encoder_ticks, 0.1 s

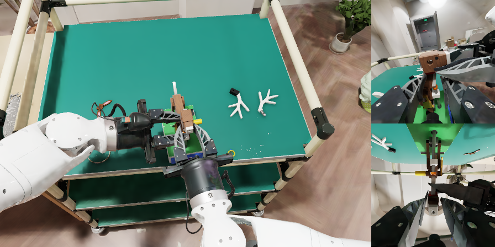R joints -47 -53 3 -109 -133 10 65, 504 -32 173, 99 15 -3, -15 99 -1, 35. L joints 14 -57 20 -63 -72 -28 -41, 523 -20 147, 15 -95 -26, -98 -11 -19, 32. Camera 179 6 746, 51 -5 -86, -9 -100 1
1510,1448,2086,806,535,2163,2793,35,2207,1403,2274,1336,1234,1729,1583,32

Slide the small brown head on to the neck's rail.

1510,1451,2086,805,534,2163,2792,36,2206,1406,2273,1334,1234,1729,1592,33
